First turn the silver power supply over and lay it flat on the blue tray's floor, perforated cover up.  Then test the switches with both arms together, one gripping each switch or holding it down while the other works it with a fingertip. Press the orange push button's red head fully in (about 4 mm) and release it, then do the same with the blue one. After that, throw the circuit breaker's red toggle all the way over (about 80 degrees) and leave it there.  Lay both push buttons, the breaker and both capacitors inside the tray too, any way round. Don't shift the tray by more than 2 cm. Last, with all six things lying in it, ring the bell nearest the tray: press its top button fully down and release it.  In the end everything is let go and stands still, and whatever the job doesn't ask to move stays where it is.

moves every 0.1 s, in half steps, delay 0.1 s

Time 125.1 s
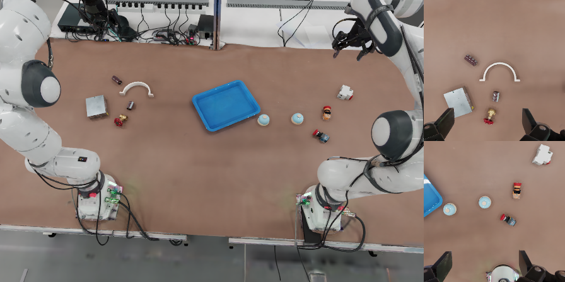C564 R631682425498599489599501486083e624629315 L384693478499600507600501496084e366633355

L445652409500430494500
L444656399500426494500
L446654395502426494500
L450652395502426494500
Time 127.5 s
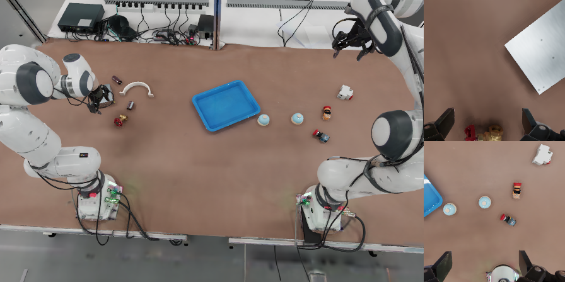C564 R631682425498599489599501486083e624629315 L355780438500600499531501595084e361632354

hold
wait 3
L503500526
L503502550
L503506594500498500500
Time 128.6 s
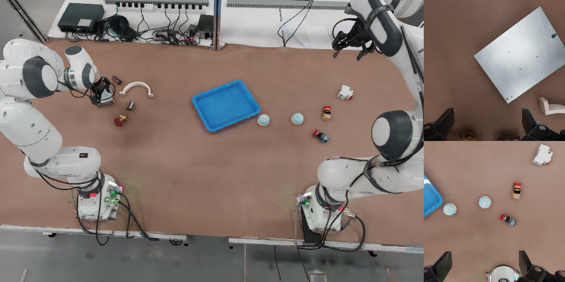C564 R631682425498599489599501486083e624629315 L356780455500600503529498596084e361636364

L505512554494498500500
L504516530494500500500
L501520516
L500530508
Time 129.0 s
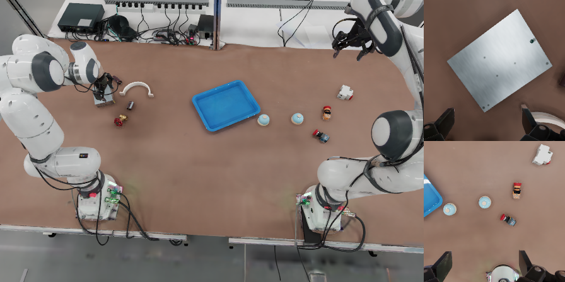C564 R631682425498599489599501486083e624629315 L356783461500600502528498596084e361639371

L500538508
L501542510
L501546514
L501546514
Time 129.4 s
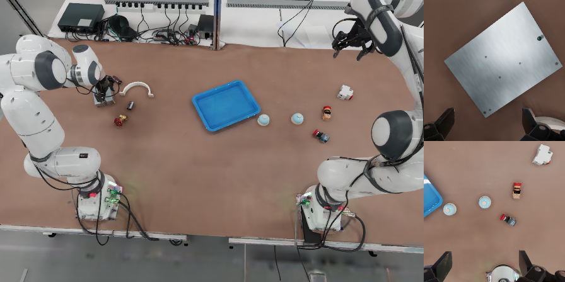C564 R631682425498599489599501486083e624629315 L356788460500600500528500596084e361642375

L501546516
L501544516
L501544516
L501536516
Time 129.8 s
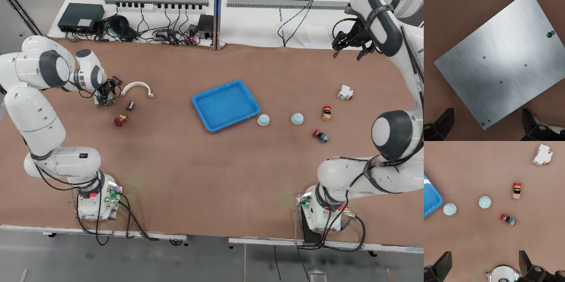C564 R631682425498599489599501486083e624629315 L356794460500600500528500596084e361644379

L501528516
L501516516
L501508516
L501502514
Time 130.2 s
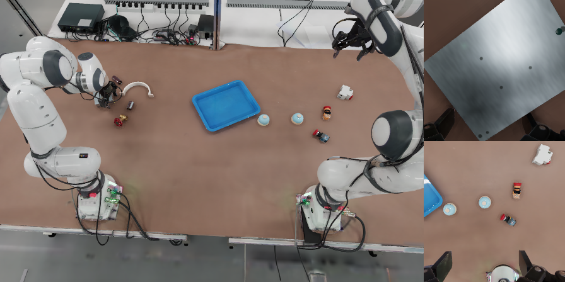C564 R631682425498599489599501486083e624629315 L356799460500600500528500596084e361647382

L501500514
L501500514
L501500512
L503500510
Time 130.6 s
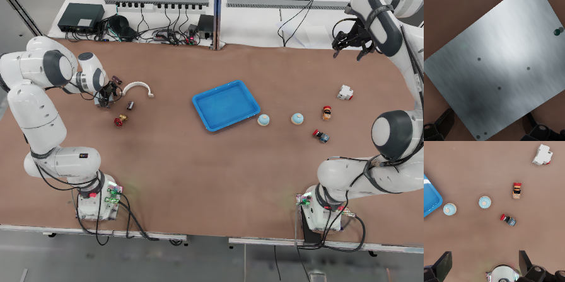C564 R631682425498599489599501486083e624629315 L356798461499600500528500596084e361647383

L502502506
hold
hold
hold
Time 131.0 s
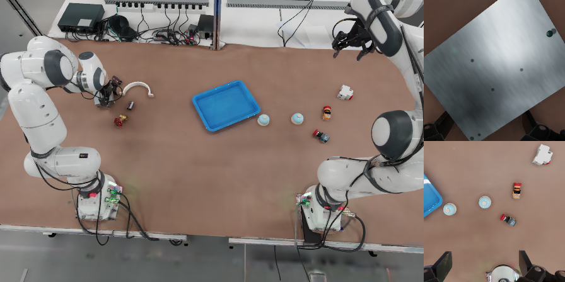C564 R631682425498599489599501486083e624629315 L356799463500600501528500596084e361648383

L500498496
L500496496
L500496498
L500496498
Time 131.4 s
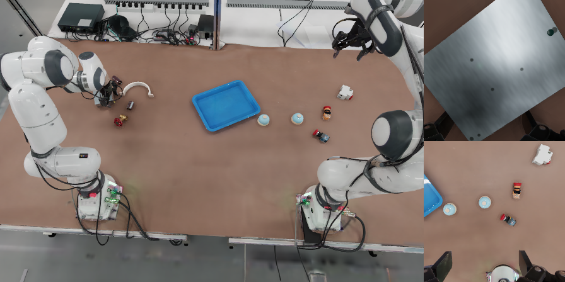C564 R631682425498599489599501486083e624629315 L356799462500600500528500596084e361648384

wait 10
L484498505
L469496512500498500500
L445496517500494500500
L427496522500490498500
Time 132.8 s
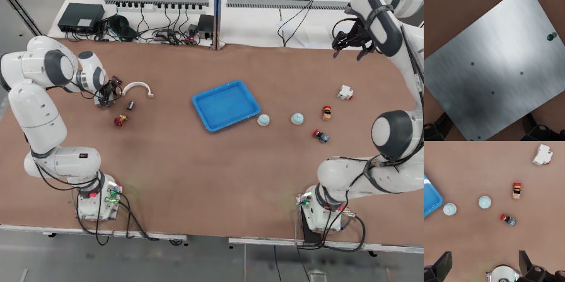C564 R631682425498599489599501486083e624629315 L355799463499600500527500596084e360648384

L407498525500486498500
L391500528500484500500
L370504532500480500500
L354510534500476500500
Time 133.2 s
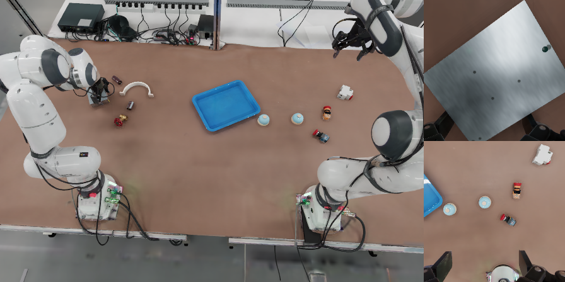C564 R631682425498599489599501486083e624629315 L343796465500600500519500598084e357648383

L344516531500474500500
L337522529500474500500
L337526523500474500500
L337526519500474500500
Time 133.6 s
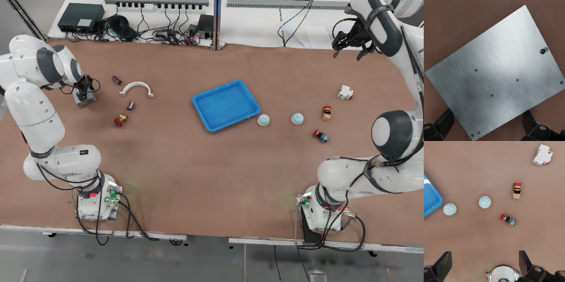C564 R631682425498599489599501486083e624629315 L322794468500600500505500600084e351650385

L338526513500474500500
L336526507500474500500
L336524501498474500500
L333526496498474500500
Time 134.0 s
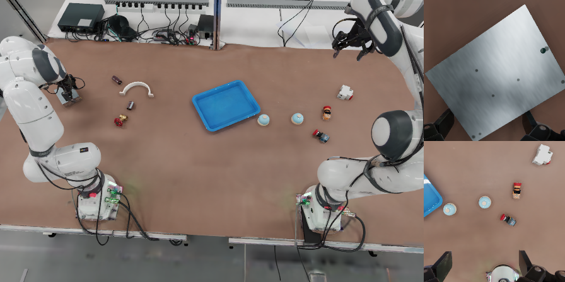C564 R631682425498599489599501486083e624629315 L299794469501600500491500600084e343655387

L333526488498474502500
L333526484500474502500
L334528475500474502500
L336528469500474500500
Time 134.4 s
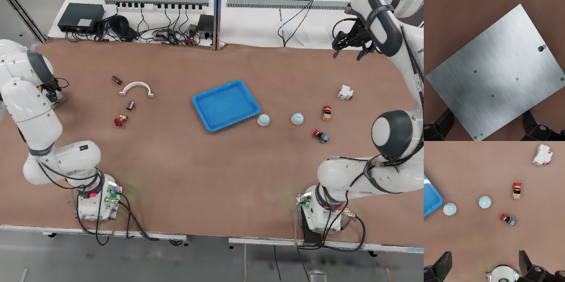C564 R631682425498599489599501486083e624629315 L277794466500600500477500597084e335659389

L336528461498474500500
L335528457498474500500
L335528451498474502500
L337530445498472502500
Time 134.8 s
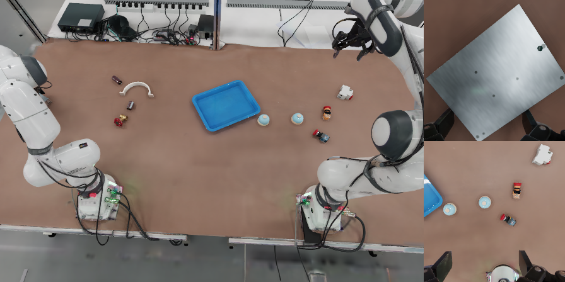C564 R631682425498599489599501486083e624629315 L256794460501600500464500593084e327665388

L342532439498472502500
L348530437498472502500
L373530443498478502500
L395530454498482502500
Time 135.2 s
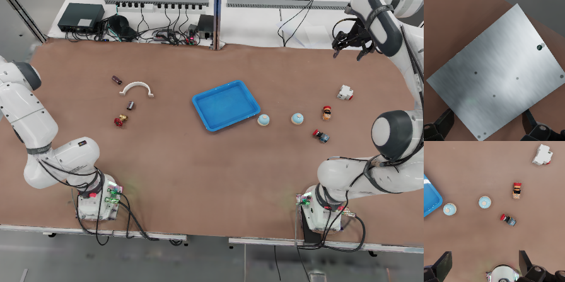C564 R631682425498599489599501486083e624629315 L236794452501600501452500588084e319670387

L426532466498486502500
L445530477498490502500
L459530482496492502500
L467530484496494502500
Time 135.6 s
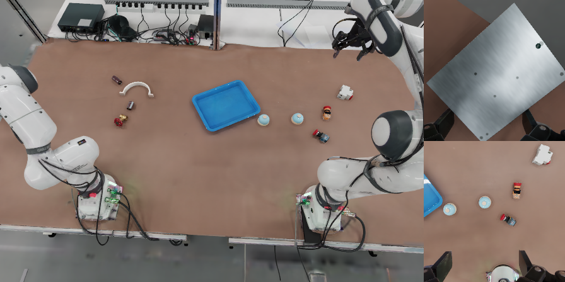C564 R631682425498599489599501486083e624629315 L228794448501600501447500585084e315674386

L469530484496494502500
L469530484498494504500
L469528484498494504500
L469528484498494504500
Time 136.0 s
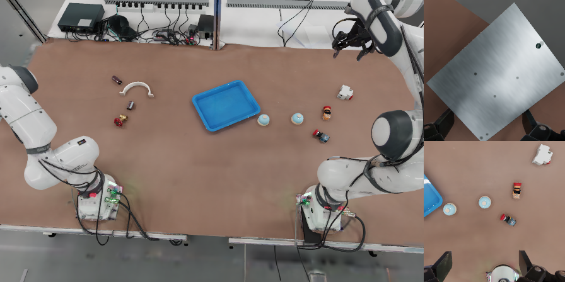C564 R631682425498599489599501486083e624629315 L228794448502600501447500585084e315675386

L471528486498494504500
L475524487
L484516493
L492506498
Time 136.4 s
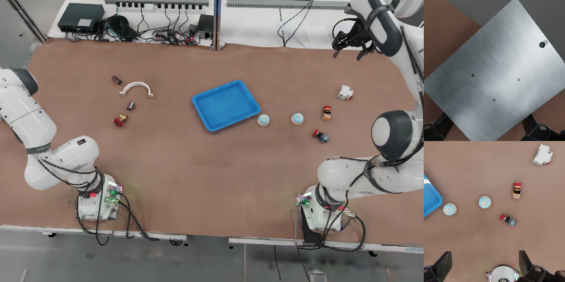C564 R631682425498599489599501486083e624629315 L225798446501600500445500584084e313677386

L496498502
L498496502
L500494502
L500494502
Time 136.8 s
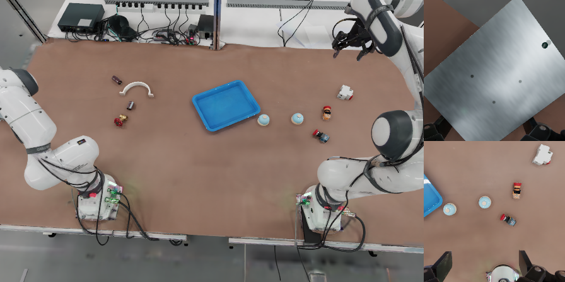C564 R631682425498599489599501486083e624629315 L224798446501600500445500583084e313678387

L500496500
L502496500
L502496500
L494496496
L488496493
L481496491
L477498489
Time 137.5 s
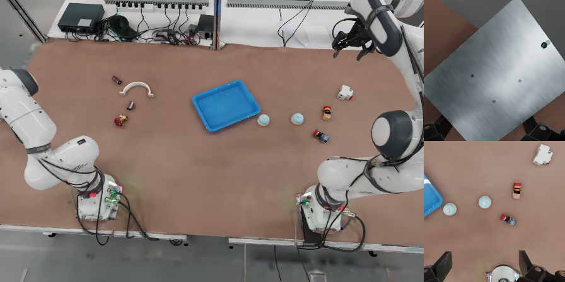C564 R631682425498599489599501486083e624629315 L223798446500600501444499583084e312678386

L479500487
L481502487
L487506489
L491506490496504498500
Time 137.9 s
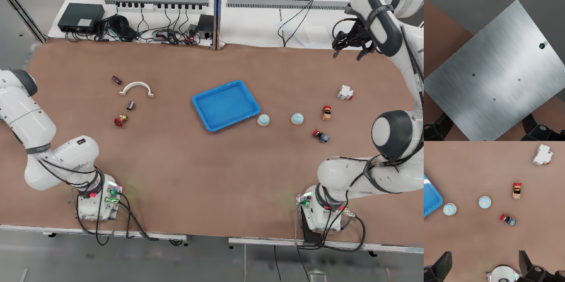C564 R631682425498599489599501486083e624629315 L221797446499600501444498583084e312678386

L495508490496504496500
L497508490496504496500
L497508490496504496500
L497508490496504496500
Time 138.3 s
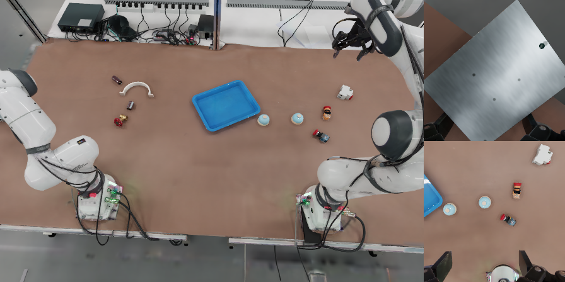C564 R631682425498599489599501486083e624629315 L220797446499600501444498583084e311679386

L497508490
L497506490
L500506492
L502504494
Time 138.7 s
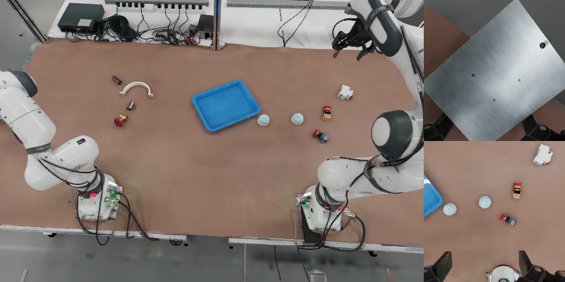C564 R631682425498599489599501486083e624629315 L220797445500600500445500583084e311680386

L504502496
L504500498
L504498500
L504498500
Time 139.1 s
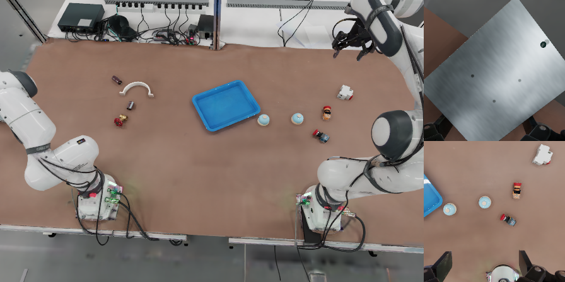C564 R631682425498599489599501486083e624629315 L220798445500600499445501584084e311680386

L504498500
L504498500
L504498500
L504498500
L504498500
L504498500
L504498500
L504498500
L504498500
L504498500
L504498500
L520492503
L536484504
L542454504
L542424504
L530390500508502500500
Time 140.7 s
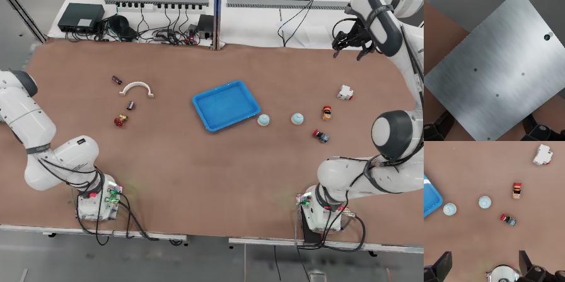C564 R631682425498599489599501486083e624629315 L222796445501600499446501584084e312677385

L518372491514506499500
L493384476534518498500
L476406465552528495500
L460438460568534494500
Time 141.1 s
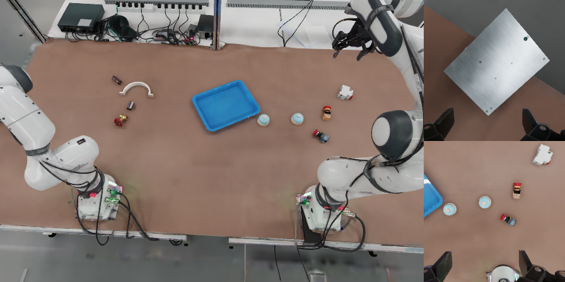C564 R631682425498599489599501486083e624629315 L221779444502599510453492588084e312668378

L448462459576536496500
L440474463582536501500
L436476472585534507500
L429472476589534513500
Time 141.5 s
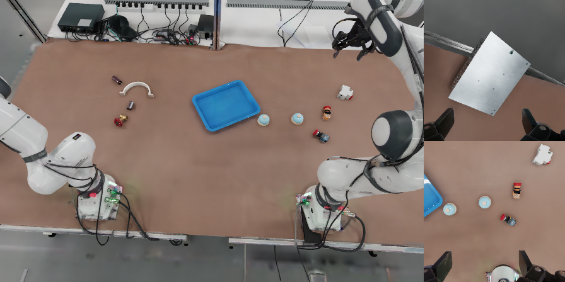C564 R631682425498599489599501486083e624629315 L212774435511588546472458586084e304665363

L423474476591532517500
L413484479595530521500
L401492480600526524500
L401522484594520525500
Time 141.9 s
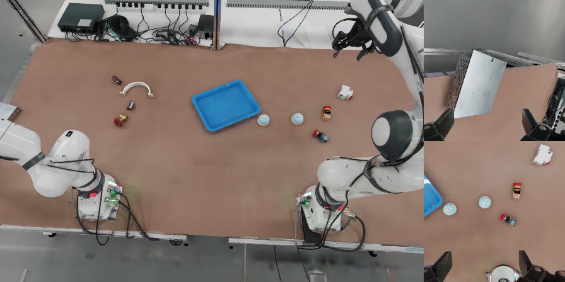C564 R631682425498599489599501486083e624629315 L206771428517565574489426567084e295671349

L401548488587514523500
L422582500565504518500
L439604512547498513500
L462598538529494508500
